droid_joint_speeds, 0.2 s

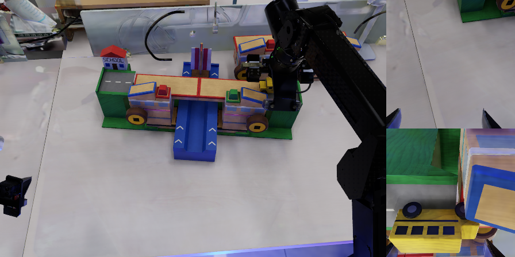R joints 13 130 130 -67 8 -165, 524 -207 138, 37 -5 -93, 7 100 -3, 69. L joints 18 49 45 -44 23 25, 258 315 176, 68 -18 -71, -25 -97 0, 69. Camera -2 0 710, 56 -2 -83, -2 -100 1

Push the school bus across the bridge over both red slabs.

[0.24, 0.21, 0.37, -0.14, 0.09, 0.24, 0.21, 0.00, 0.00, 0.00, 0.00, 0.00, 0.00, 0.20]
